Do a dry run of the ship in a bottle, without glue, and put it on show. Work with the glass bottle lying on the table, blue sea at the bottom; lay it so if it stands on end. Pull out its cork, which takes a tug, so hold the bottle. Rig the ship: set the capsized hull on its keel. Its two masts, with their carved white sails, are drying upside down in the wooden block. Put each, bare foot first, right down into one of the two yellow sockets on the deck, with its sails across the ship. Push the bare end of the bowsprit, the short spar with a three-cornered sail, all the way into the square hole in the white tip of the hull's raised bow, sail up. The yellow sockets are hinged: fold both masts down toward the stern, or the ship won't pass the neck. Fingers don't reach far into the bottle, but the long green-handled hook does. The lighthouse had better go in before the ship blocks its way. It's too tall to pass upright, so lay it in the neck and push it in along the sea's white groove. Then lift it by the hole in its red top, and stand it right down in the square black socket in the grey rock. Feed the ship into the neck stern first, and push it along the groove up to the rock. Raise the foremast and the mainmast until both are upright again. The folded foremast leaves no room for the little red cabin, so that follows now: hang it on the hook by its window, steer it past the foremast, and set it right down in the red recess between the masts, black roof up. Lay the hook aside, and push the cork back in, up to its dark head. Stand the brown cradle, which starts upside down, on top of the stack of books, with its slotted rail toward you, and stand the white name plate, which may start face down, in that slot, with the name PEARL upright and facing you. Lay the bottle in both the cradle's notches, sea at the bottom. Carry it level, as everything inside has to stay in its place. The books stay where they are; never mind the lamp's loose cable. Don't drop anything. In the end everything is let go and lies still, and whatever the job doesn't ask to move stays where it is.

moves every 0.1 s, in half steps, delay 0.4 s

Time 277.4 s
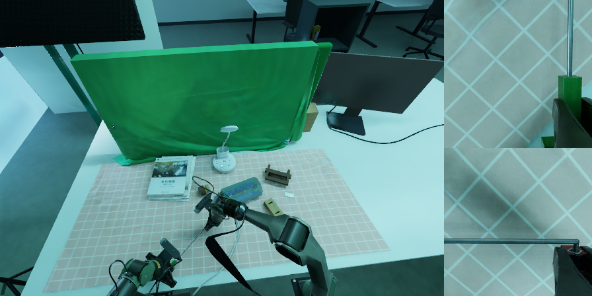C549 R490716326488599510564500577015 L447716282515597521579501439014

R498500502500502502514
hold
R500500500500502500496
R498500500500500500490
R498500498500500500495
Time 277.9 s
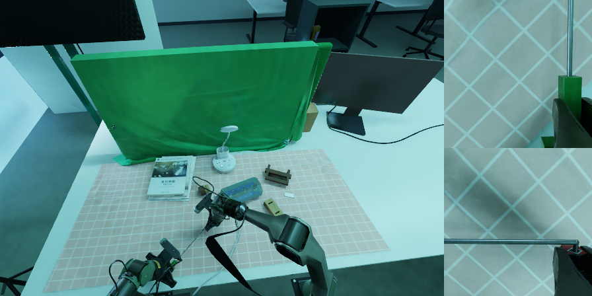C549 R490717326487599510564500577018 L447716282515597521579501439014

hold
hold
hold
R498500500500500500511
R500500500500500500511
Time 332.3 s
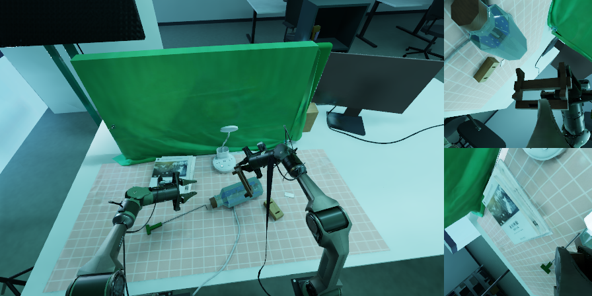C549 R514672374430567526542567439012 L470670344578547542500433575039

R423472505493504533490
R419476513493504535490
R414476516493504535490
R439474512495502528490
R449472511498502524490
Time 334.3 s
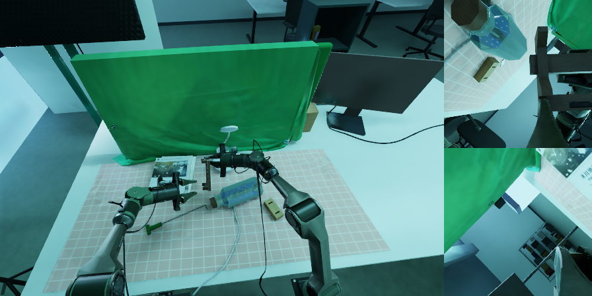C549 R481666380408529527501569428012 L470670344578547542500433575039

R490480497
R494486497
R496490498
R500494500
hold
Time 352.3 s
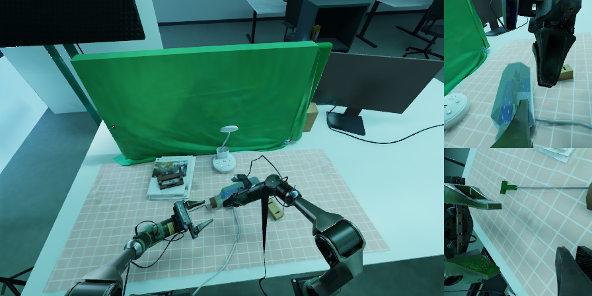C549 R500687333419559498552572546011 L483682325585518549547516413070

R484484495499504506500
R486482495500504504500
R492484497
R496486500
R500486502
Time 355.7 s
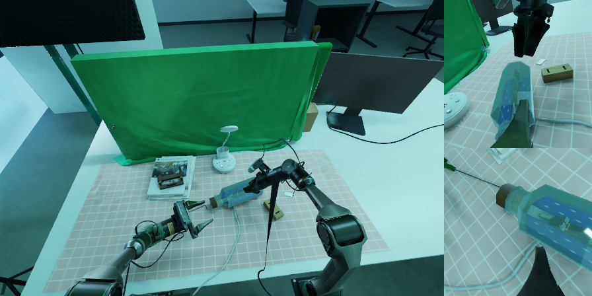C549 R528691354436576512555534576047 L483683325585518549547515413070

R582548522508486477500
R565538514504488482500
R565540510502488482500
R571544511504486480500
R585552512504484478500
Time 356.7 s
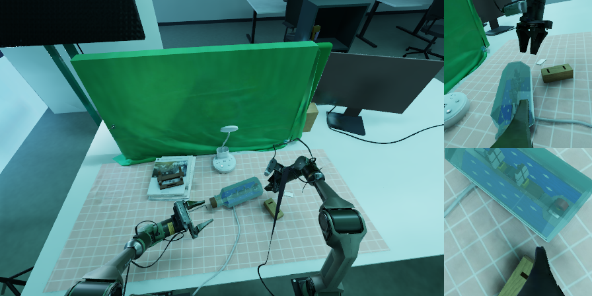C549 R555702362453587514547511587047 L483683325585518549547515413070

R568540498499488484500
R575542497500484482500
R589548494498482480500
R571540494497486484500
R561540494497488486500
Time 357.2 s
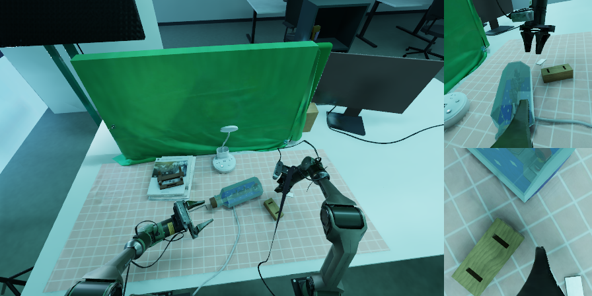C549 R567708364461591513541505591047 L483683325585518549547515413070

R553540493497488488500
R553542493497490488500
R549542490495490489500
R539536490495492491500
R525536490495494493500
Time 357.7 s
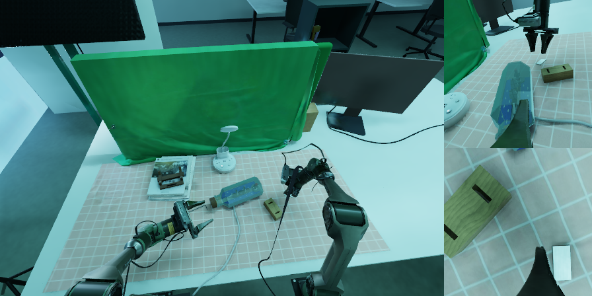C549 R579714363469594510533501594047 L483683325585518549547515413070

R513534491496496496500
R507534493
R503536490494498497500
R501536490494498499500
R499536490494498499500
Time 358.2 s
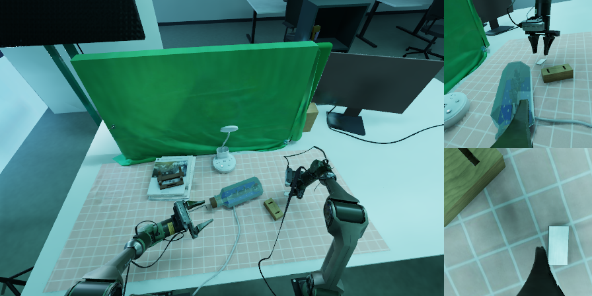C549 R585718364472596509528499596047 L483683325585518549547515413070

R499532490494498499500
R499524490
R499520488
R497518488
R497518488
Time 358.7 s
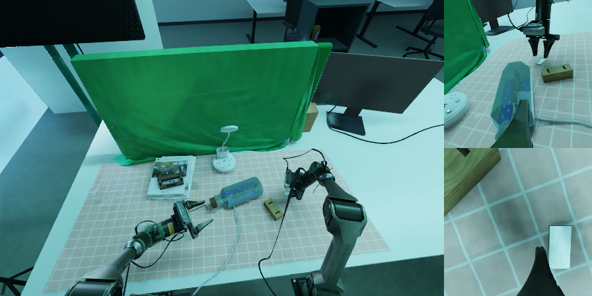C549 R586722364473596510528498596047 L483683325585518549547515413070

R497516488
R499514490
R501508494
R500504498
hold
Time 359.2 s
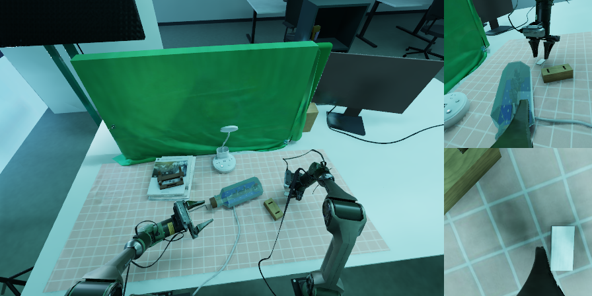C549 R586723364473596509528499596047 L483683325585518549547515413070

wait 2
R500506502500500500495
R497510506500502500495
R495514508500502500494
R495510508
R497510508500502500494
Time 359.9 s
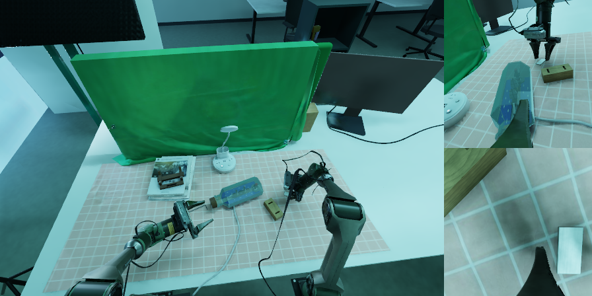C549 R585725363473596507528501596046 L483683325585518549547515413070

R497512508500502500495
R499508508
R499502506
R499500506
R499500506
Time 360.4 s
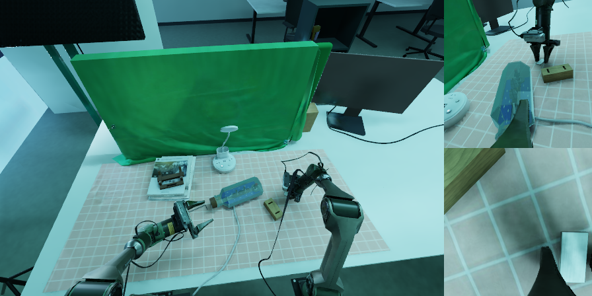C549 R585727363473596506527501596036 L483683325585518549547515413070

R499500506
R499500506502502500495
R499500506502502500495
hold
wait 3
R500500500500500500495
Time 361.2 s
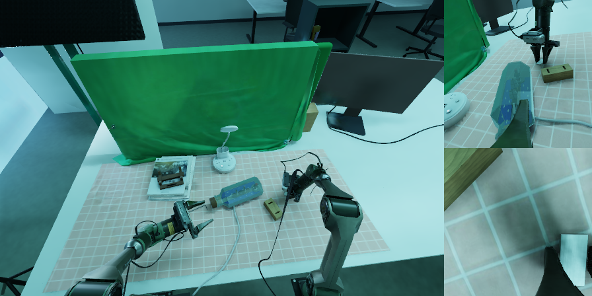C549 R585728364473596507527501596031 L483683325585518549547515413070

R500500500500500500495
R500500500500500500492
R502500500500500500492
R502500498500500500492
R500500498500500500492
R500500498500500500495
R500500498500500500495
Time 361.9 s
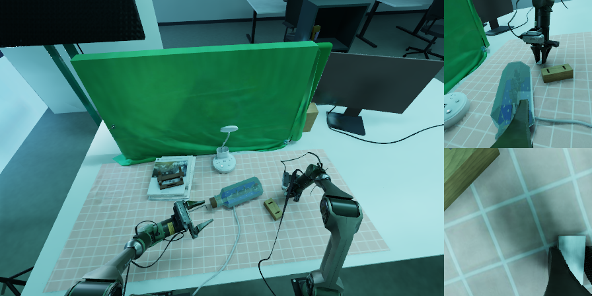C549 R584728364473596507528501596023 L483683325585518549547515413070

R500500498500500500506
hold
hold
hold
hold
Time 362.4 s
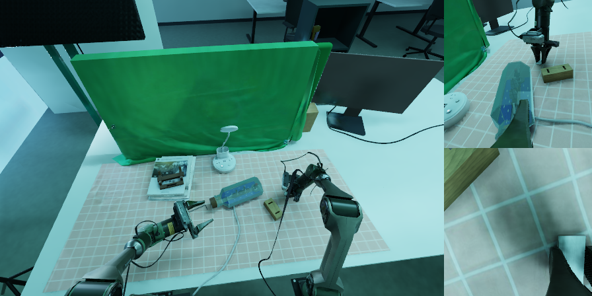C549 R584728364473596507528501596022 L483683325585518549547515413070

hold
R502490498
R504478498
R504470498498502500500
R504462500
R504466500
R504474498
R504482498
R504484498
R504484498
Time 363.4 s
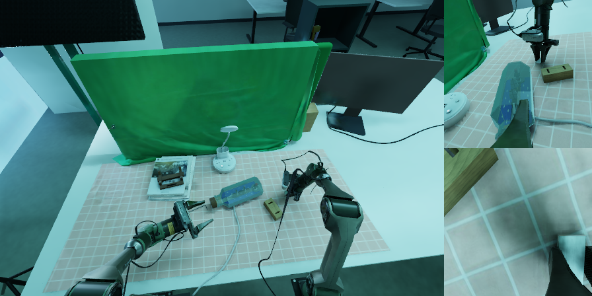C549 R584726364473596508530501596022 L483683325585518549547515413070

R504484498
R504488500
R504492500
R502496500
hold
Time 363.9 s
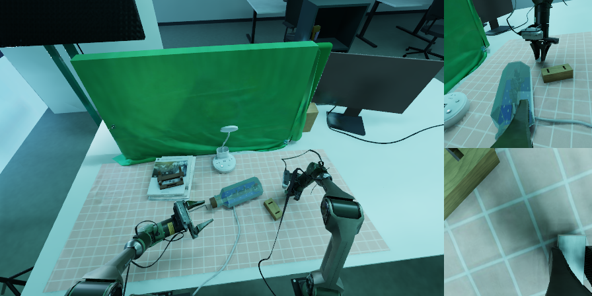C549 R584724364473596508529501596022 L483683325585518549547515413070

hold
hold
hold
R475490490495506506500
R448480479491510511500
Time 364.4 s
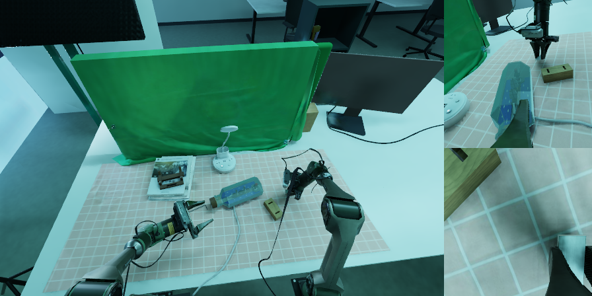C549 R584723364474596507529501596022 L483683325585518549547515413070

R424474471488514517500
R430482474488510517500
R426480471486512519500
R421478469486514519500
R411472464484516521500
R432480474488510517500
R432480472486510517500
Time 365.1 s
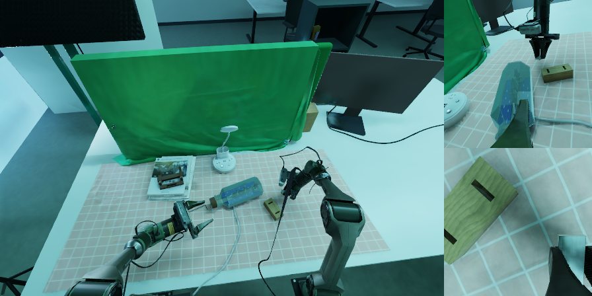C549 R577718361468595505535507593022 L483683325585518549547515413070

R427478469486512519500
R415472464482516520500
R432480472486512517500
R430480472486512517500
R425476469486512519500
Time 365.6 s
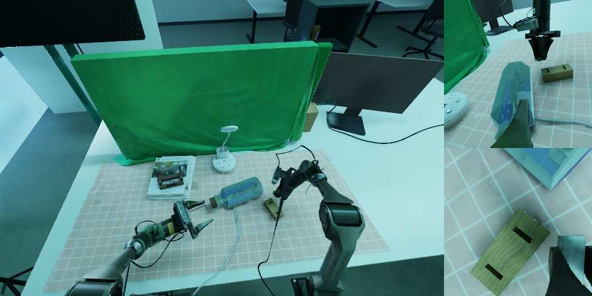C549 R564713357459591501542518589022 L483683325585518549547515413070

R415470464484516521500
R434478472486510517500
R434478472486512517500
R427476469486512519500
R413470466484516521500
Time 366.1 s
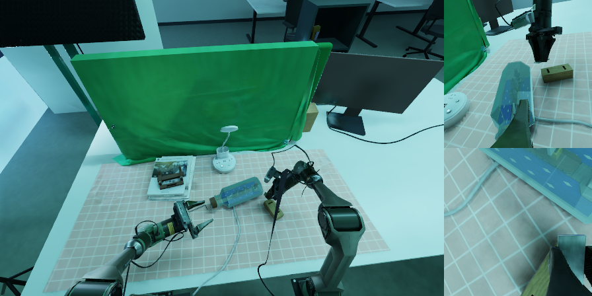C549 R551708352450587499549529582022 L483683325585518549547515413070

R434478474489512515500
R436478476488512517500
R430476474488514517500
R418470470486518521500
R436478480489514515500
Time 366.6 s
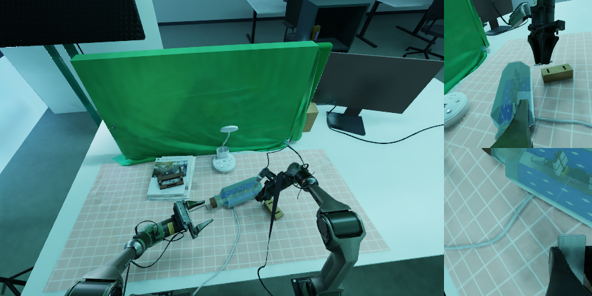C549 R538702347441581496552542575022 L483683325585518549547515413070

R436476480489514515500
R430474478488514517500
R418470472486518521500
R438478480491514515500
R438476480491514515500
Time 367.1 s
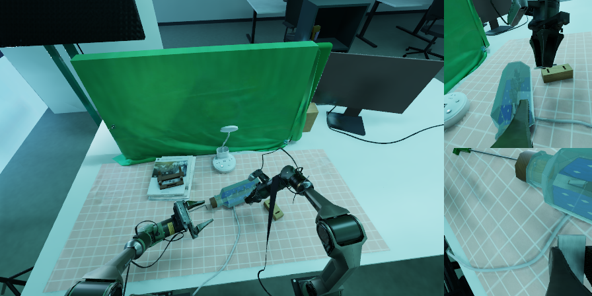C549 R526696342433574495554553566022 L483683325585518549547515413070

R432474478488516517500
R424472475486516519500
R440478480489514515500
R449480485491512513500
R455484486491512511500
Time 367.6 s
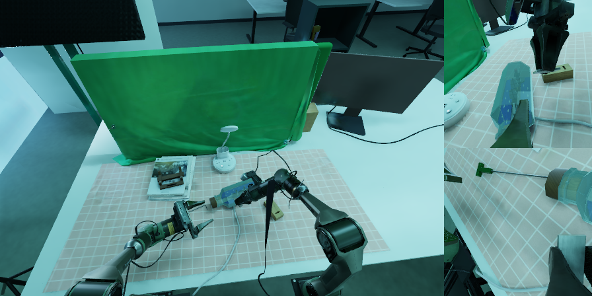C549 R513691337426567497554562557022 L483683325585518549547515413070

R457484486493510511500
R463486489493510509500
R469490491493508509500
R473492491495508508500
R477494492495506506500
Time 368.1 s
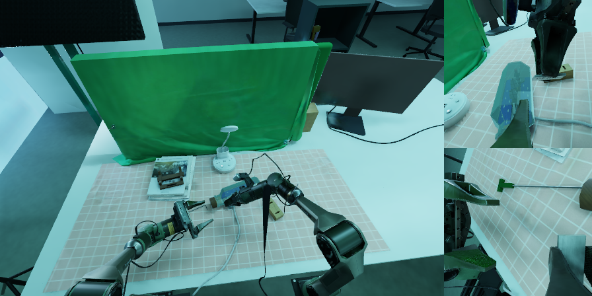C549 R503686334420560498552570548022 L483683325585518549547515413070

R477494492495506506500
R478494494495506506500
R478494494497506506500
R482498496498504504500
R488500497
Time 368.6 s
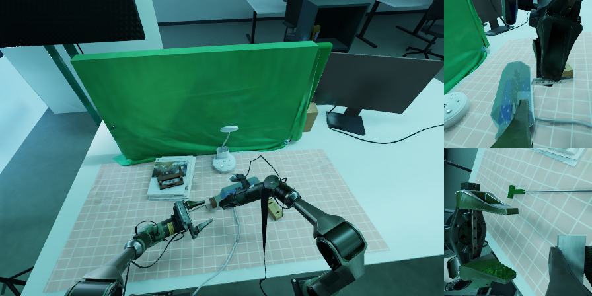C549 R498684332418557499551574544022 L483683325585518549547515413070

R492502499
R494502499
R494502499
R494502499
R494502499
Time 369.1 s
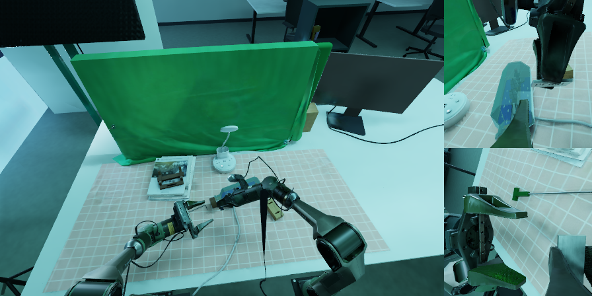C549 R496683331417555500550576542022 L483683325585518549547515413070

R496502500
hold
hold
hold
L515502509502498500500
L528504519
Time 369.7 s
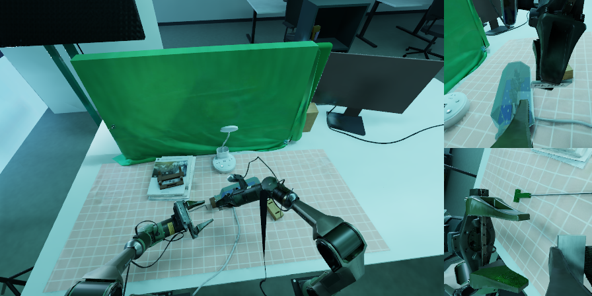C549 R495682331416555501550576541022 L483683325585518549547515413070

L524502520
L524502524502494500495
L524504522500496500495
L524504522500496502495
L514502517
L513502515
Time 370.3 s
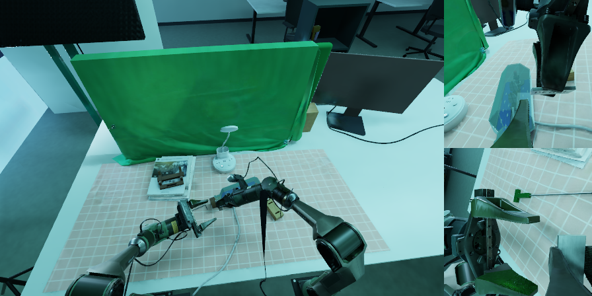C549 R495682331416555501550576541022 L486683326586517549546516413069

L513502515
L515502515
L515502515
L515502515
L513502513
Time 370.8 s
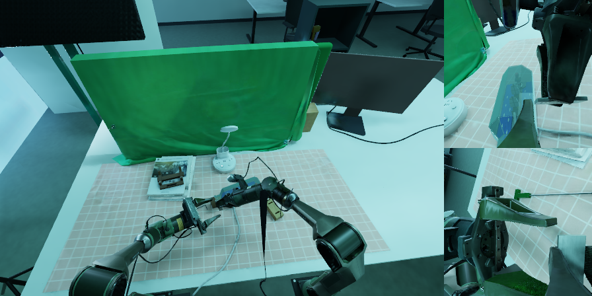C549 R495682331416555501550576541022 L490684329585518549547516413064

L509502511500496500495
L505500507500496500495
L501500506
L500500504
hold
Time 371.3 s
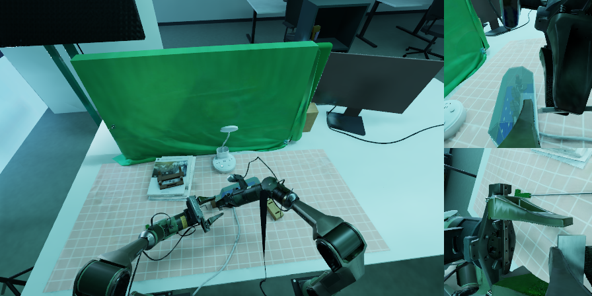C549 R495682331416555501550576541022 L493684331585518549547516413063

L500502504
L500500504500498502495
L500500502500498500495
hold
hold
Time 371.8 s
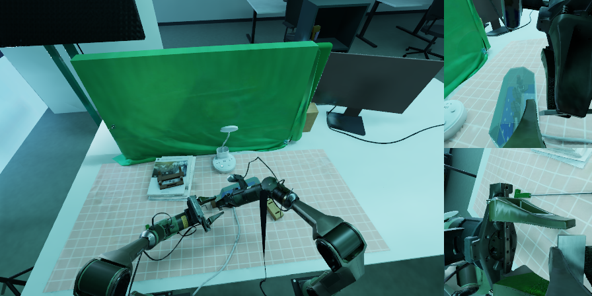C549 R495683331416555501550576541022 L494684331585518550548516414059

hold
hold
L502500498500502500495
L502500498500502500495
L500500498500500500492
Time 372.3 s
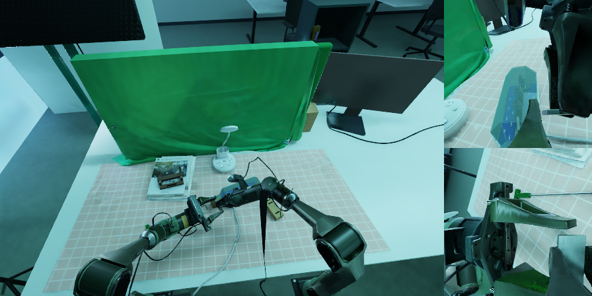C549 R495683331416555501550576541022 L494684332584518551549516414055

L500500500502500500492
L500500500502500500492
L498500500500500500492
L498500500500500500495
L498500500500500500495
L500500500500500500506
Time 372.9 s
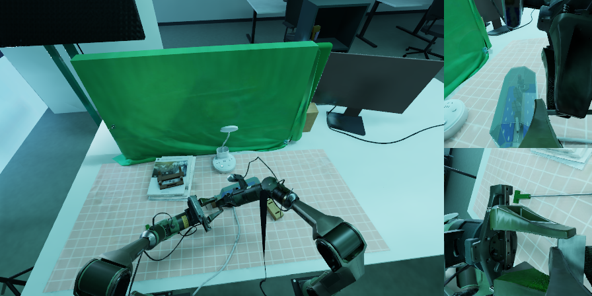C549 R495682331416554501550576541022 L494684332584518551549516414045

hold
hold
hold
hold
hold
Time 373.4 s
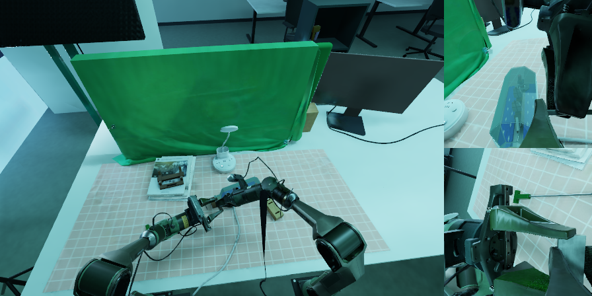C549 R495682331416554501550576541022 L494684332584518551549516414045

R500500498500500500514
R500500498500500500508
hold
hold
hold
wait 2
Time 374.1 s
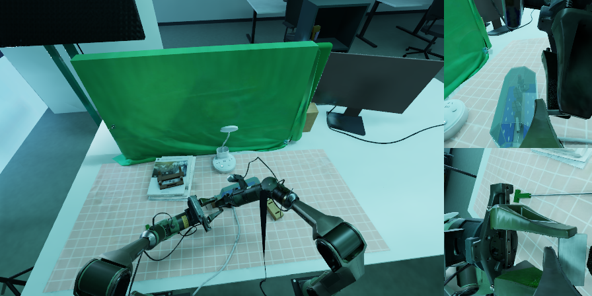C549 R495683331416554501550576541032 L494684332584518551549516414045

R500500500500500500516
R500500502500502500516
R500500502500502500508
hold
hold
hold
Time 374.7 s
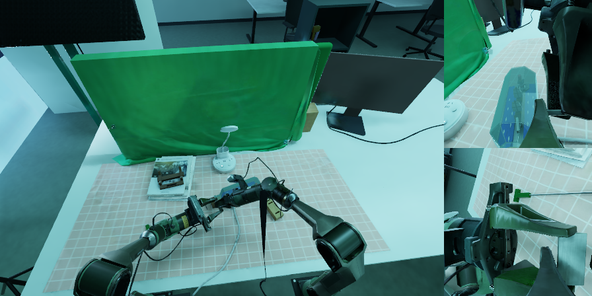C549 R495683331416555501550576541042 L494684332584518551549516414045

R522486504
R544474504
R562474502502502496500 L485506527496490504500
R572480499503502490500 L473514554491478507500
R565488496503502488500 L468516565487474509500
R571502494506504482509 L461518571485470509500
R581516495508506477509 L457518572483468507500
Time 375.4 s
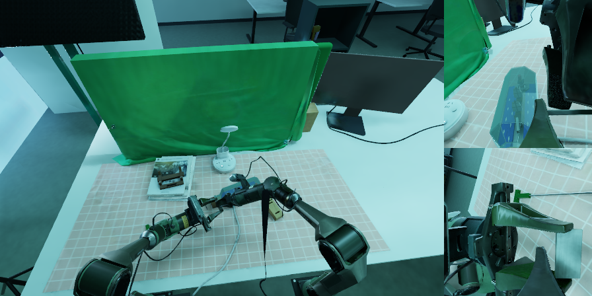C549 R498681331416554502550576541046 L494684332584518551549516414045

R581520497508508475505 L460518567486468505500
R585522496509510473509 L456518566486468505500
R589522496511512471509 L452518566484466505500
R583520498511512473500 L454514560486470505500
R585522498511512473508 L453514558484468505500
